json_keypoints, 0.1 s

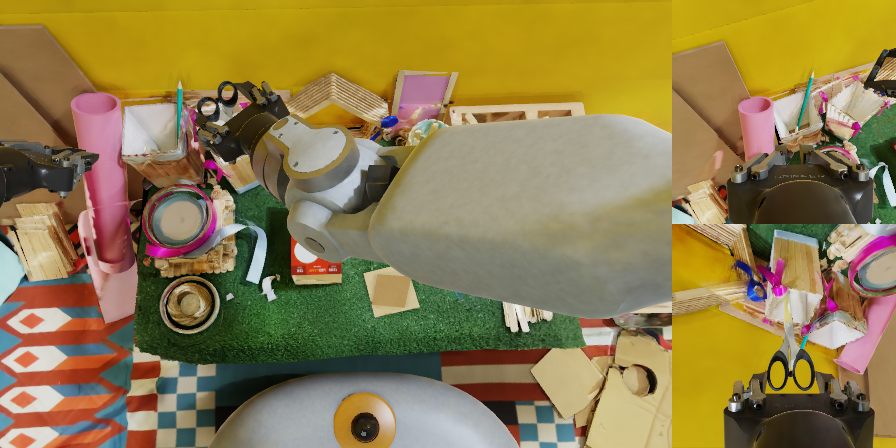R 613 179 223, 64 51 -57, -63 78 -2, 58. L 541 333 230, 48 -9 -87, -28 -96 -5, 16. Camera 308 41 776, 25 -1 -97, -3 -100 0
{"right": {"points": [535.7, 117.9, 291.8, 637.4, 148.3, 223.6, 588.7, 208.9, 222.2]}, "left": {"points": [482.8, 344.5, 334.1, 536.0, 316.1, 228.8, 545.9, 350.3, 230.6]}}

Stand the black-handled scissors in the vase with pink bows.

{"right": {"points": [533.5, 118.5, 244.1, 621.9, 164.9, 175.0, 598.9, 193.9, 175.0]}, "left": {"points": [482.8, 344.6, 334.1, 536.0, 315.9, 228.9, 546.1, 350.7, 230.7]}}
